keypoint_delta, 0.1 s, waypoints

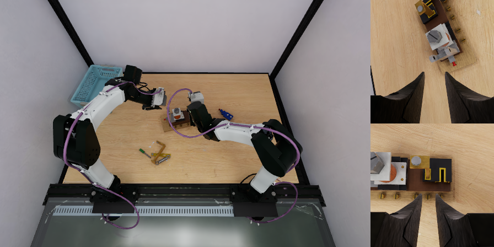R 45 749 483, -21 52 83, 96 -2 26, 19. L -112 671 490, 76 64 14, -15 39 -91, 29. Camera 849, 0 86 50, 100 0 0

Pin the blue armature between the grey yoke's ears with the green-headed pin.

R497499502495496502504496503 L467539418406558476436569480
